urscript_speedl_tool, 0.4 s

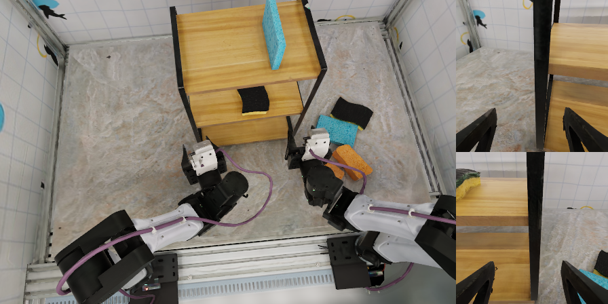R 185 729 298, -12 17 98, 99 0 13, 59. L -91 733 264, -36 16 92, 93 1 36, 61. Camera 873, -1 95 32, 100 1 0

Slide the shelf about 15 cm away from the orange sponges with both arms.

speedl(in_tool([0.001, 0.000, 0.002, 0.00, 0.00, 0.00]), a=5) # right
rq_move(95) # right
speedl(in_tool([0.000, 0.000, 0.000, 0.00, 0.00, 0.00]), a=5) # left
rq_move(95) # left
